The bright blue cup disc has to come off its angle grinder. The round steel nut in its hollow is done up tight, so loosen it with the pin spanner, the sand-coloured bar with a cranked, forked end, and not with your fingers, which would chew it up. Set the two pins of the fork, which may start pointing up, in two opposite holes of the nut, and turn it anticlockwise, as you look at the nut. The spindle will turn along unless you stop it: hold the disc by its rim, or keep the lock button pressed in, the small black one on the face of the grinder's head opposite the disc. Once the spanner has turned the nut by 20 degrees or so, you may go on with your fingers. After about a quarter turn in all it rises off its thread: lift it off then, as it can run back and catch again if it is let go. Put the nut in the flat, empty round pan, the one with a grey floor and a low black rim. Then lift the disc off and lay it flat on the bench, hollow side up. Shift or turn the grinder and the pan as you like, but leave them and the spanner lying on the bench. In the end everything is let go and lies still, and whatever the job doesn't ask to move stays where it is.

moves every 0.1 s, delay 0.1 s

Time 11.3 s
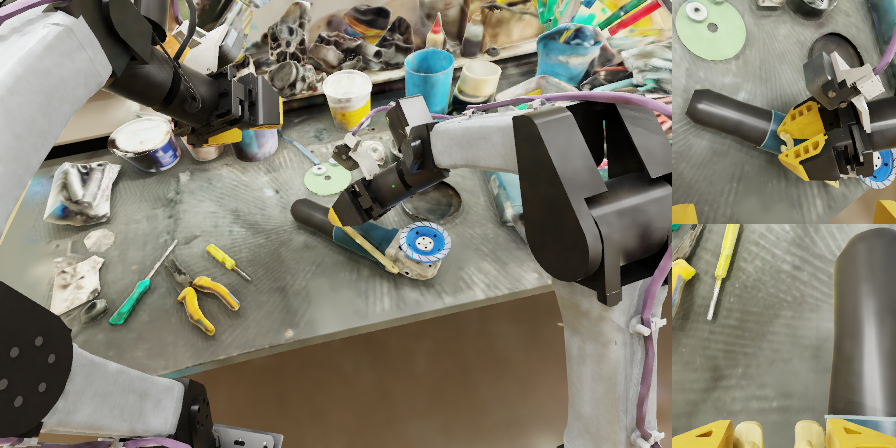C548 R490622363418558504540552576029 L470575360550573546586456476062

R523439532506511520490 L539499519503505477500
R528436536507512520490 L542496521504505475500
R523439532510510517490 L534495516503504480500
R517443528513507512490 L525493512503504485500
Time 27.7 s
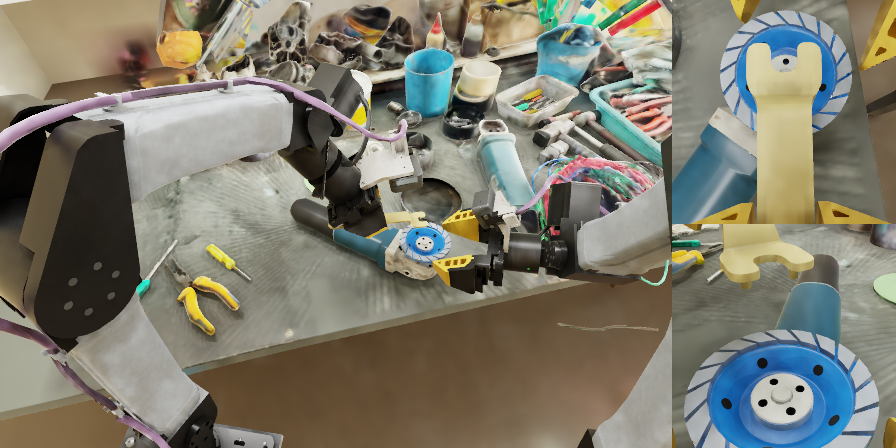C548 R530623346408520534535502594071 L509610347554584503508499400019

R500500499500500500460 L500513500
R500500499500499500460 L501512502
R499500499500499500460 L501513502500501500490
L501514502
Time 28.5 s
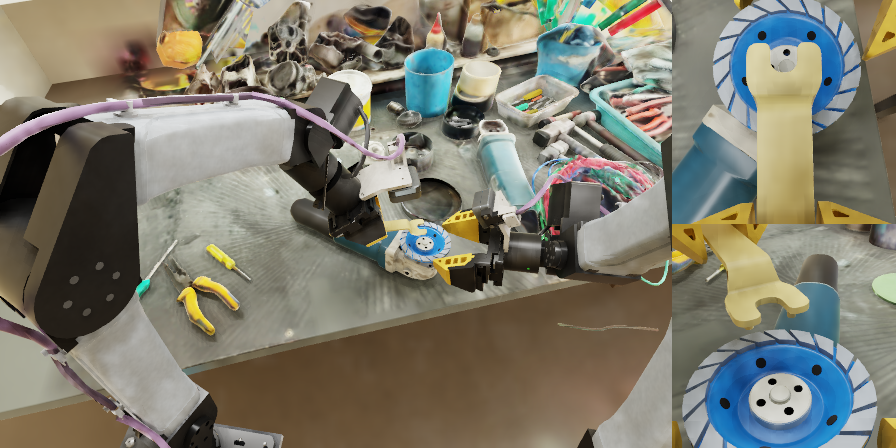C548 R530623346408520534535502594069 L509614347555583504508500400019

L500513500
L500512500
L500512500
L500512500
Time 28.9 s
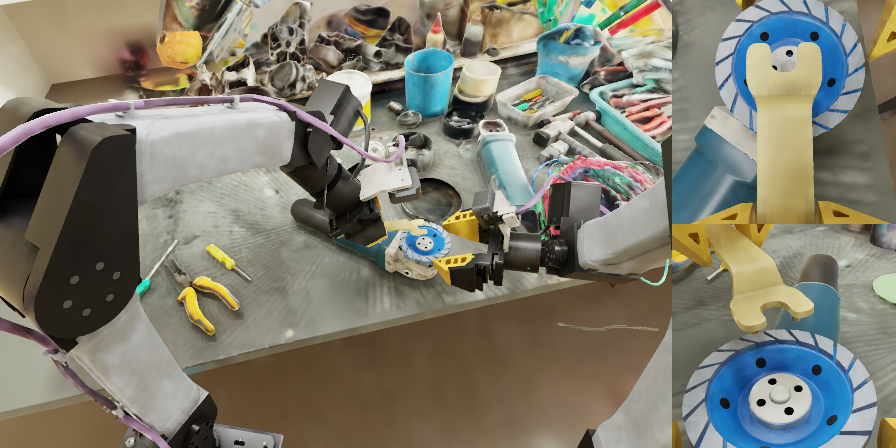C548 R530623346408520533534501594069 L509615347556583505508501400019

L500512500
L500511499
L499507499
L499503500
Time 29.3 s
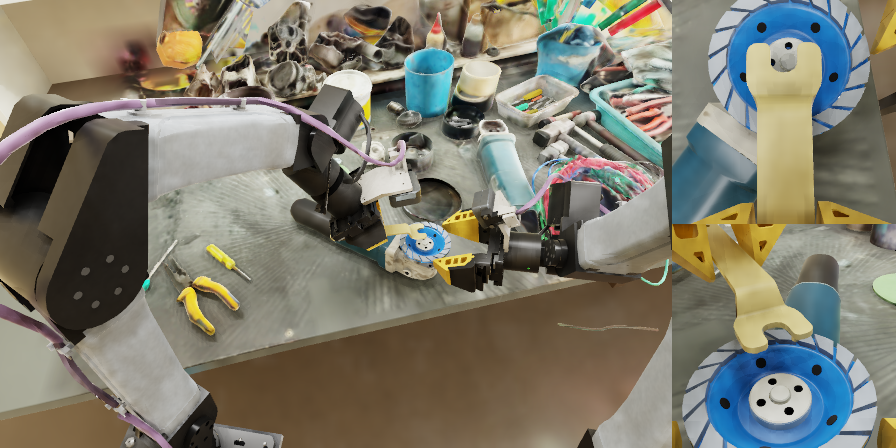C548 R530623346408520533534501594069 L509617347555584503508499400019

hold
hold
L502502500
L504504500
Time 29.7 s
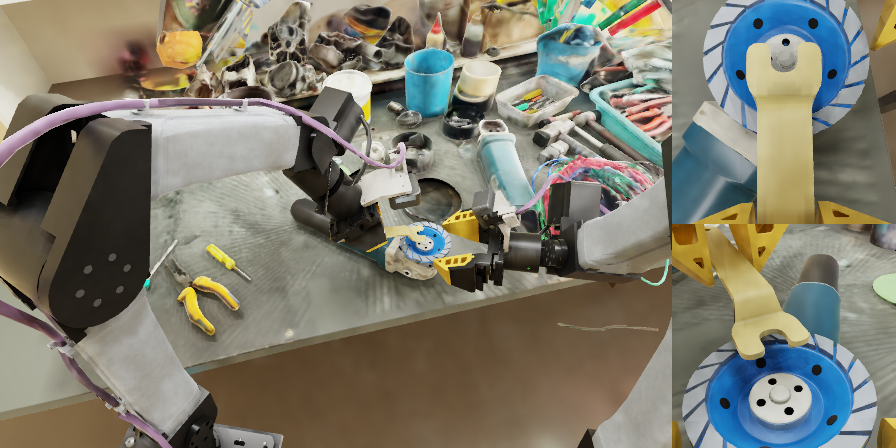C548 R530623346408520533534501594069 L509618347555584503507499400019

L505505500
L506506500501500500490
L506507500
L505506501501498501490
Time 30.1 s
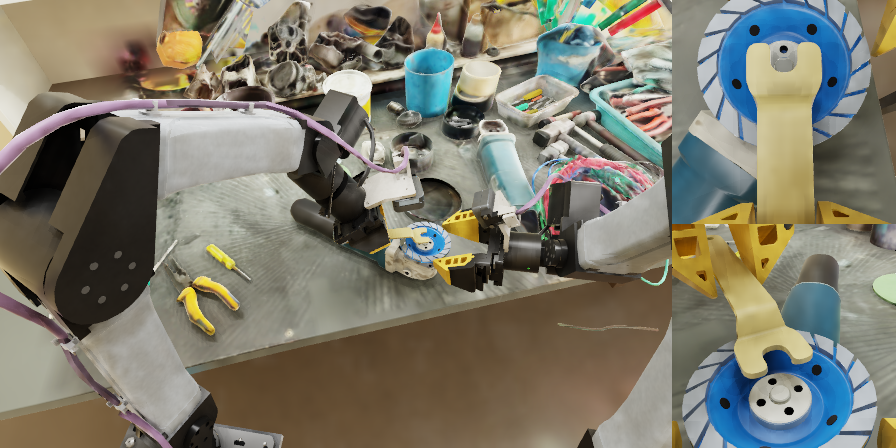C548 R530623346408520533534501594069 L511619347555584502505499400019

L503504502
L500502502501497501490
L499502503500497502490
L498502502500497502490
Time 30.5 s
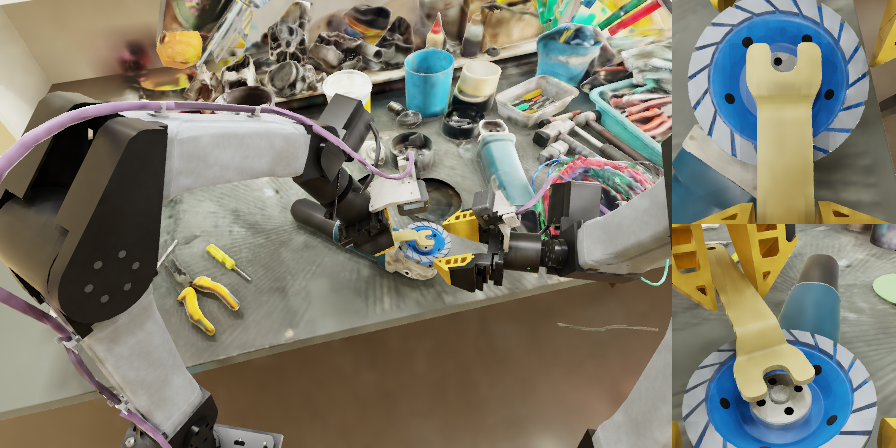C548 R530623346408520533534501594069 L512620347556583503504500400019

L498501503500497502490
L498501502
L499500502
hold
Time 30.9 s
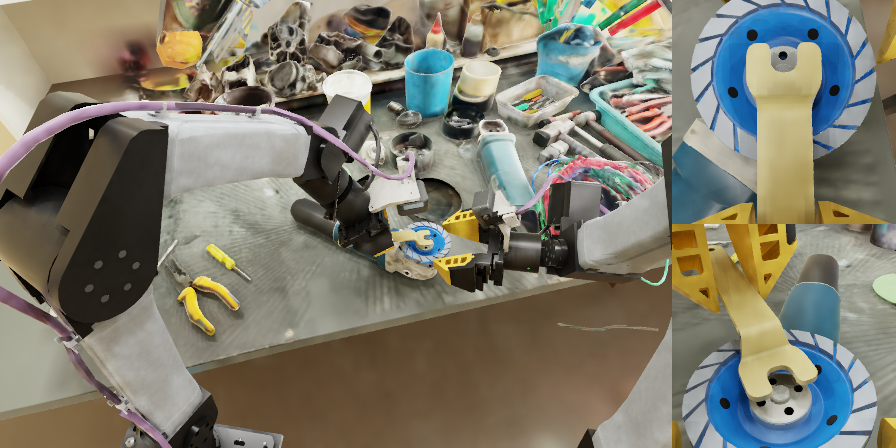C548 R530623346408520533534501594069 L512621347554584503506500400019

hold
hold
L500501500
L500502500
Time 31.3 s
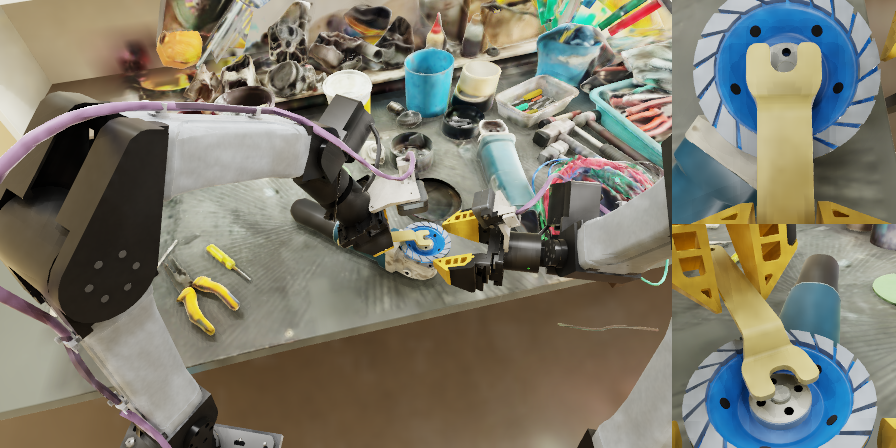C548 R530623346408520533534501594069 L512621347554584504507500400019

L499504499
L499505499
L498506498
L497507497
L496507498
L496507498
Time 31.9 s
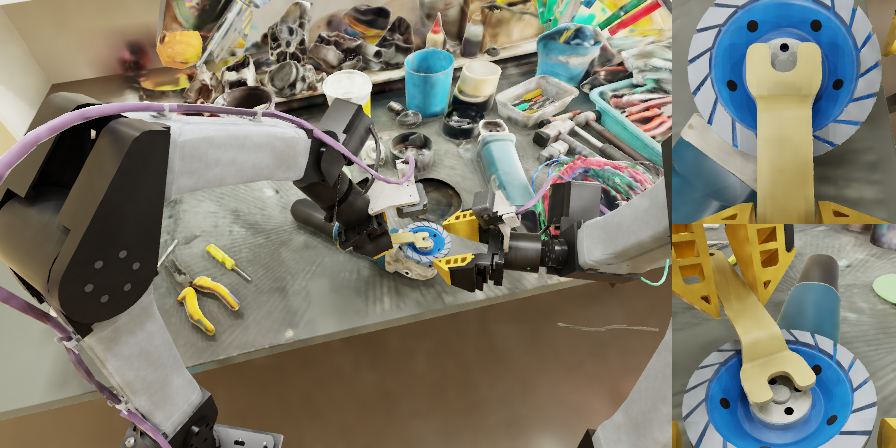C548 R530623346408520533534501594069 L511622347554584504507500400019

L497504499502503500490
L497504498503505500490
L497503498500500500490
L497503498497496500490
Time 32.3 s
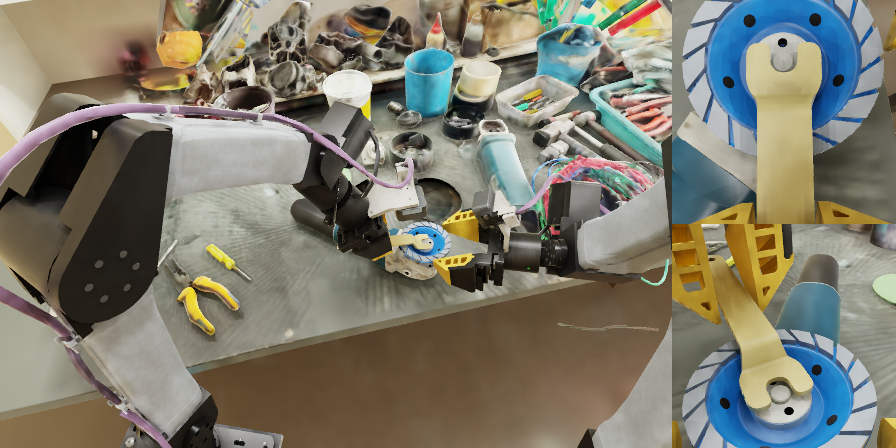C548 R530623346408520533534501594069 L511623347554584504506501400019

L497502498498497500490
L497501498500500500490
L497501498
L497501498
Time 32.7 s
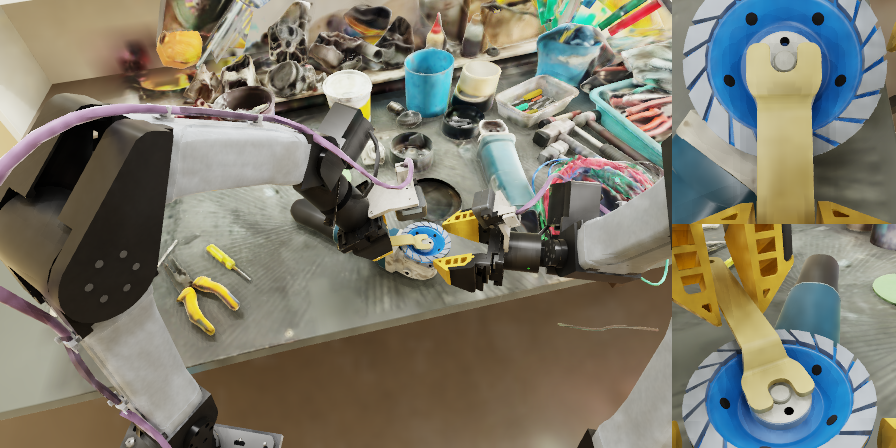C548 R530623346408520533534501594069 L511623347554584505508500400019

L497501498
L497501498
L497501499
L497501498
L497501497
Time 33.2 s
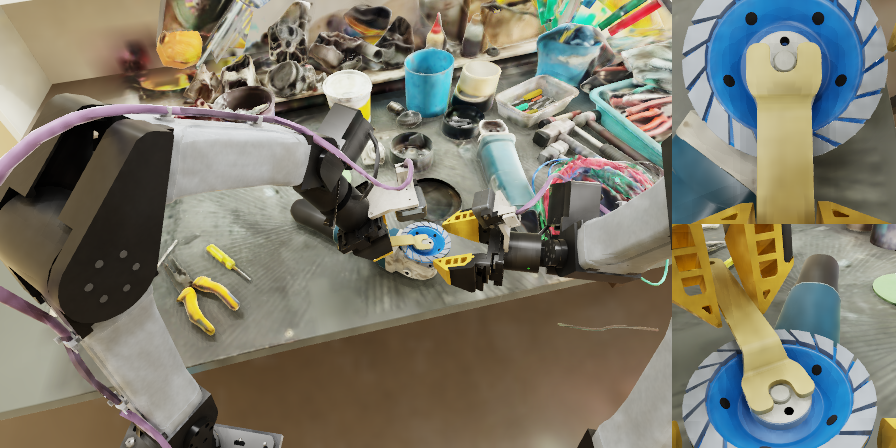C548 R530623346408520533534501594069 L511623347554584505508501400019

L498500497
L498500497
L498500497
L498500497
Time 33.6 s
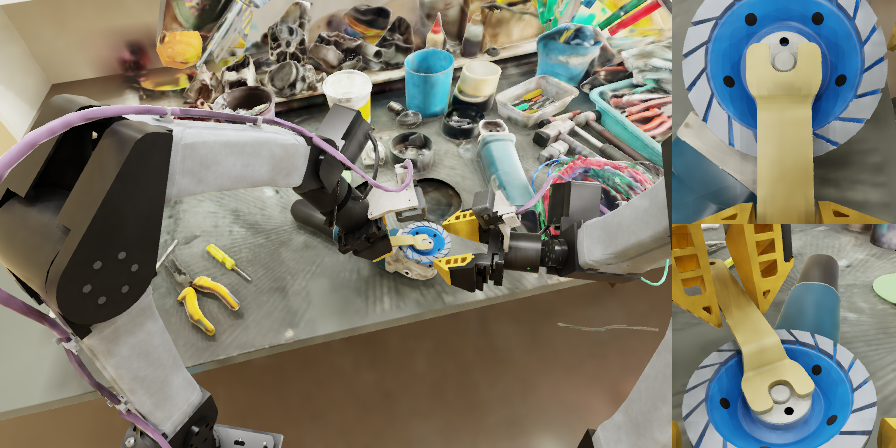C548 R530623346408520533534501594069 L512623347555584505507502400019

L498500497
L498500498
L499500498
L499500498
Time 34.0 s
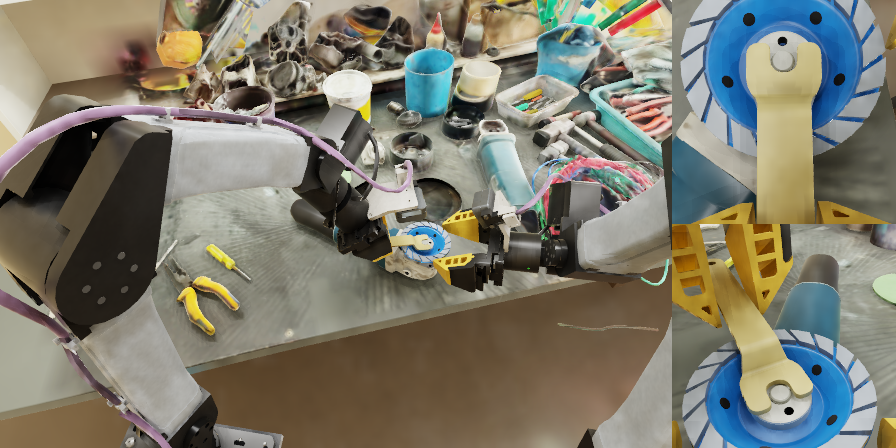C548 R530623346408520533534501594069 L511623347555584505507502400019

L499500498
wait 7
L498503494499494500490
L497506490499488500490
L497506489499483500490
R501500502 L499505490498479501490
R503500503 L501505491497478502490
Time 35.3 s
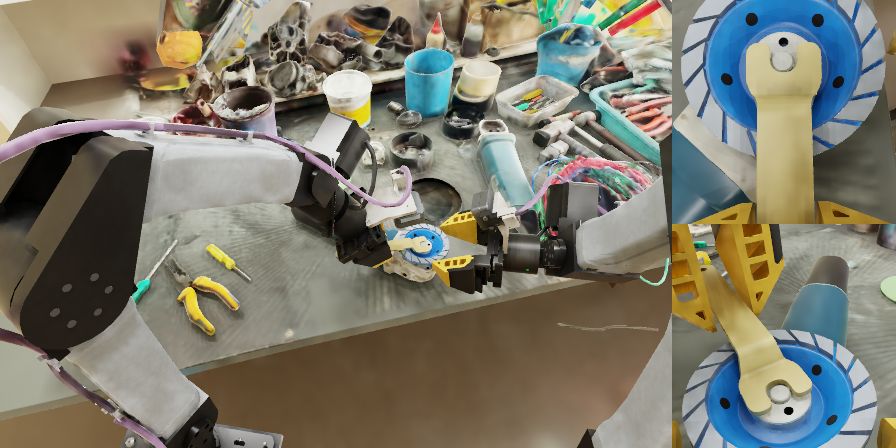C548 R529623345407519532533503594069 L511624344555583512515504401019

R503500503 L502505491497476502490
R503500504 L503505491496475501490
R503500504 L504505491496474500490
R503500503 L505505491496475500490
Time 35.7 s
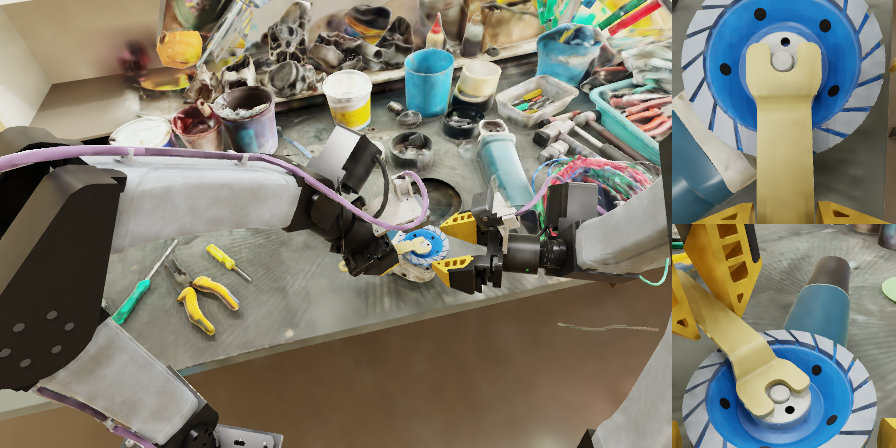C548 R529623345407519532533503595069 L511623342551583522534505406019

R503500503 L506505491496475499490
R503500503 L507505492497475499490
R503500503 L507505492497475499490
R503500503 L508506493497475499490
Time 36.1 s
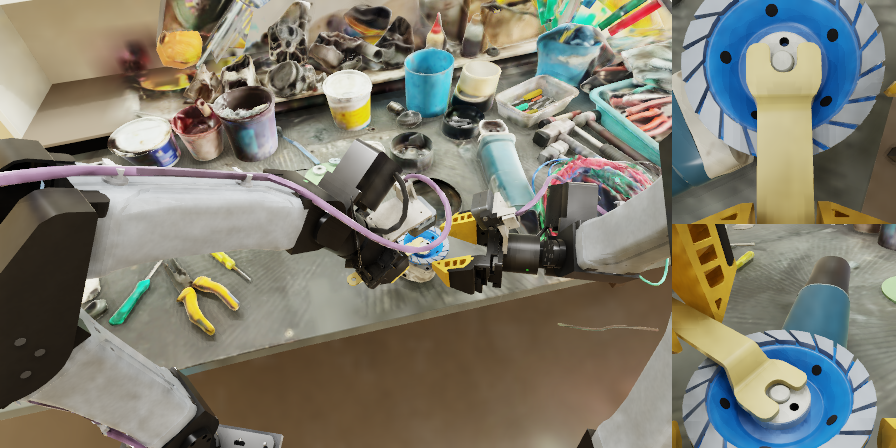C548 R529623345407519532533503594069 L513623339544584532553504415019

R503500503 L508507493497476499490
R503500503 L506506496498482499490
R502500503 L504505499498488499490
R501500503 L504501501498493499490
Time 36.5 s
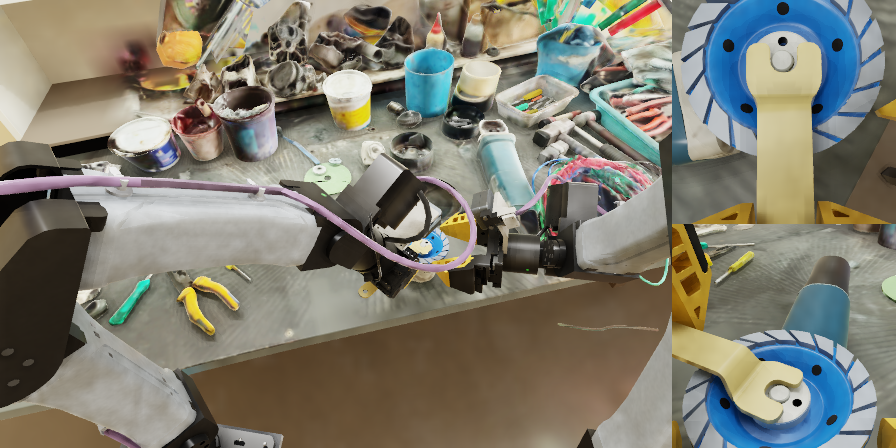C548 R529623345407519532533504594069 L514623336538584539568503427019

R501500502 L504497503499495499490
R501500502 L504493504499496500490
R501500502 L504488505500496500490
R501500502 L504481505500497500490
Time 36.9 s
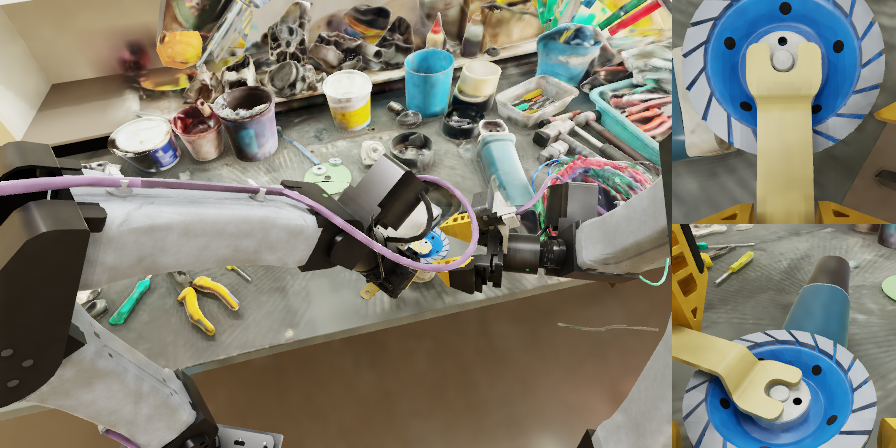C548 R529623345407519532533504594069 L514623336538584539570502428019

R501500502 L504476505500497500490
R501500502 L505478505501497499490
R501500502 L506482506502497497490
R500500502 L510483509504497495490
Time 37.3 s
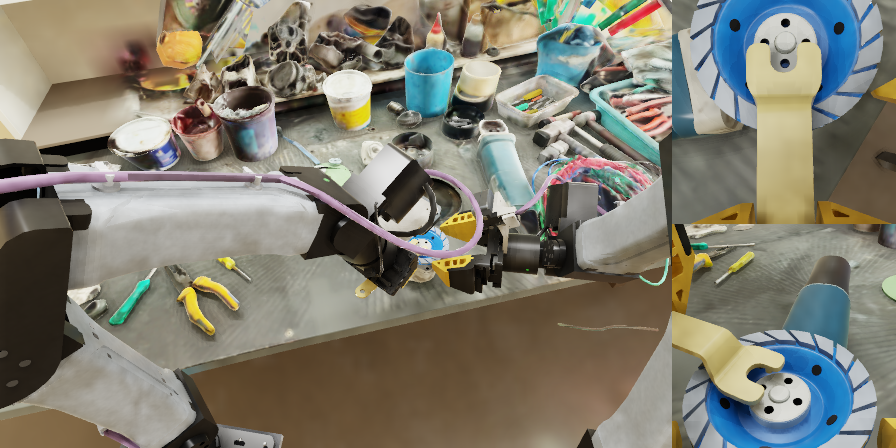C548 R529623345407519532533504594069 L512621335533587535570503428019

L512483511505497494490
L513483511505497494490
R501500502 L513483511505497494490
R501500502 L513484511505497494490
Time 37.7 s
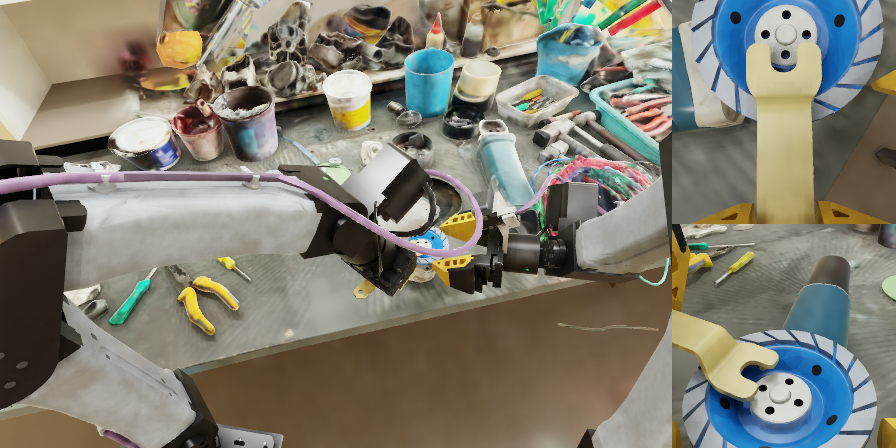C548 R529623345407519532533504594069 L512621334533588535570503428019

R501500502 L511486510504498494490
L508491509504498496490
L506494507503499497490
L505495506503499497490
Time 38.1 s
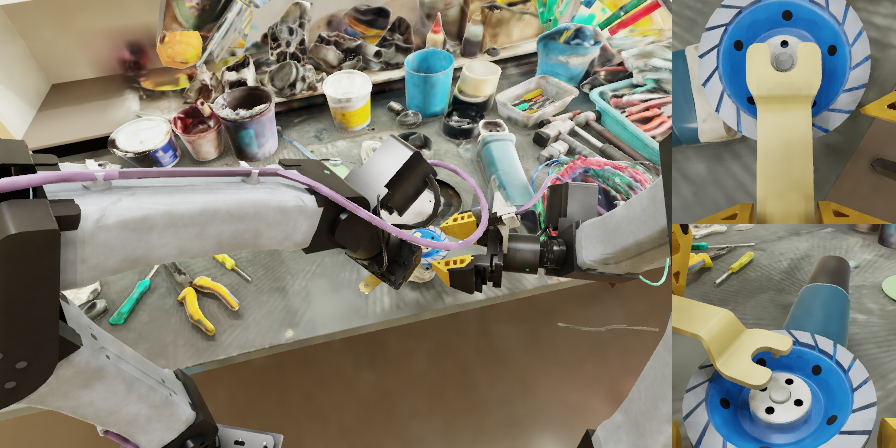C548 R529623345407519532533504594069 L514618336534586537571502430019

L505496505502500498490
L503498503
L502499502
hold
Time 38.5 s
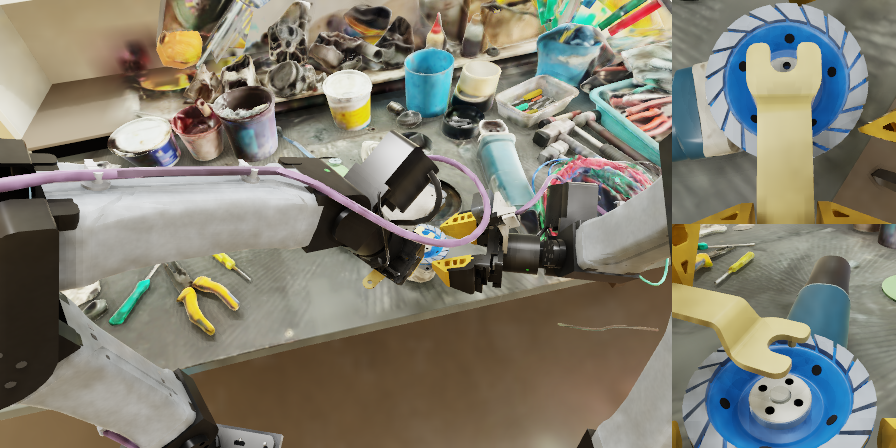C548 R529623345407519532533504594069 L515617337536585539572502430019

L500502500
L499502500
L499502500
L499502500
L500502500
L500502500
L500502500
L499503499
L499503499
R501500502502501499526 L495493499500502500490
R501500502502501499526 L490482500500504499490
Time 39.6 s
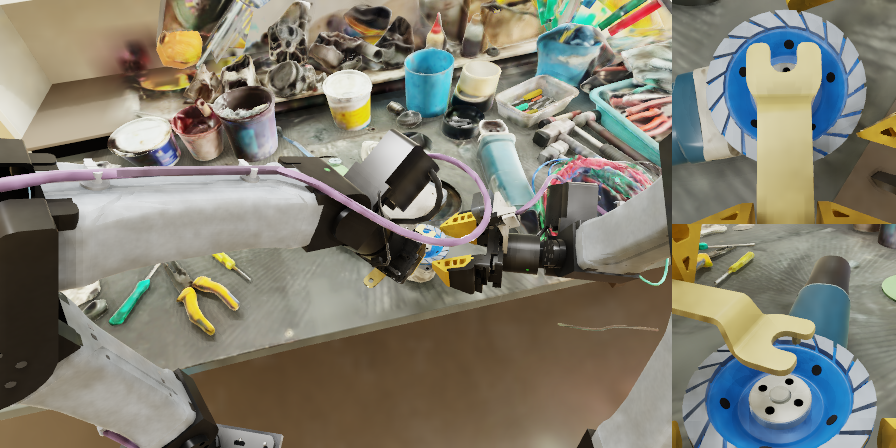C548 R529623345407519532533504594070 L516616337537584539572502430019

R500500501502500500522 L478476499501510498490
R498498496 L466471498501515496490
R497498494498498503500 L465475494501516496490
R497488494498498503500 L462490487499521497490
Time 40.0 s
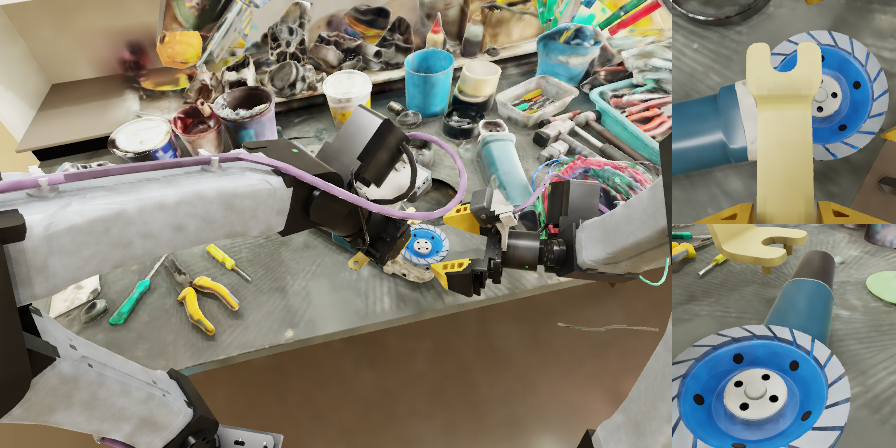C548 R530623347409522535536499593093 L510608341542581542569502427019

R497477494498498503500 L459507481497525499490
R497474494498498503500 L465515479495523501490
R497472495493504501500 L468516478496526499490
R497476494487510500500 L471516478498529496490
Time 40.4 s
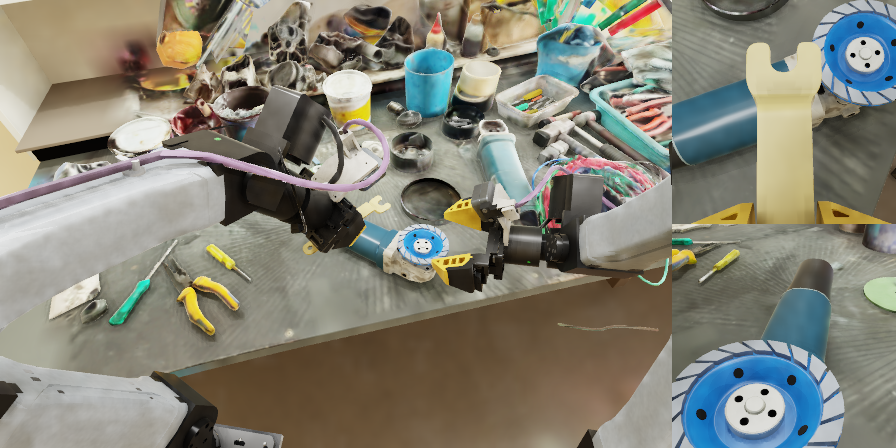C548 R530620348409521535536499593093 L496606343548579538558503419019

R497482494483513499500 L472528478497526495490
R496490492481514499500 L477537477497522495490
R497496493481514498500 L488539475497519495490
R498499493480514498500 L494540480498517494490
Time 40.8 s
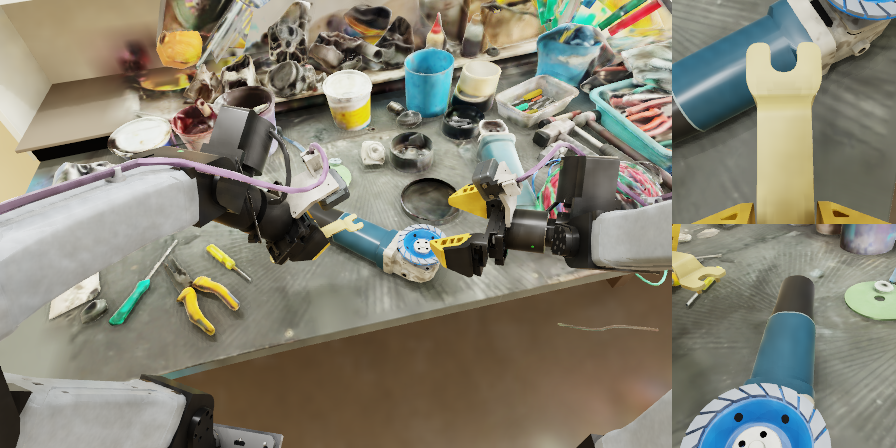C548 R530612349414526543546506589093 L485614342554579528544502410019

R498500493480514498500 L496541487500514494490
R497500492481514498500 L497542490500512493490
R498503492479516497500 L498541491501511493490
R498504493478518496500 L499539492501510493490
